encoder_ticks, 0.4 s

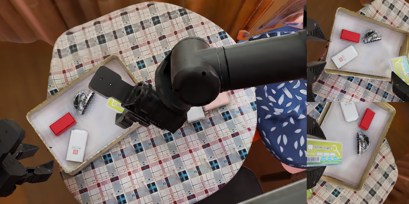R joints -55 -25 89 -97 -97 43 -49, 376 40 117, 29 22 -93, 68 -73 4, 53. L joints -47 81 -80 -121 47 41 -16, 320 269 136, 17 -30 -94, -87 -50 0, 44. Camera 155 52 970, 24 -8 -97, -34 -94 0
1421,1769,3058,948,944,2534,1493,53,1511,2968,1137,669,2579,2519,1868,44

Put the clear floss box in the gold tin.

1546,1870,3034,1019,969,2335,1347,12,1511,2968,1137,669,2579,2519,1868,44
